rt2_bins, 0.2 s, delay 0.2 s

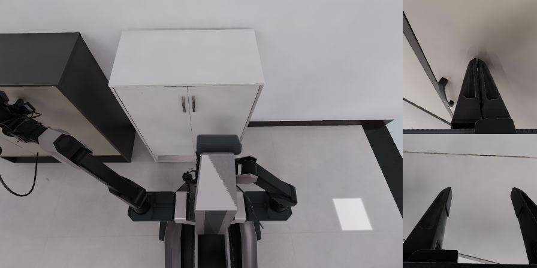R 198 65 124, 91 34 -25, 25 3 97, 59. L 350 801 393, 87 42 -26, 44 -90 0, 0. Camera -166 48 1080, 46 0 -89, -1 -100 0

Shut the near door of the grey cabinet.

0 128 128 128 128 128 128 112 129 128 128 128 128 128 255
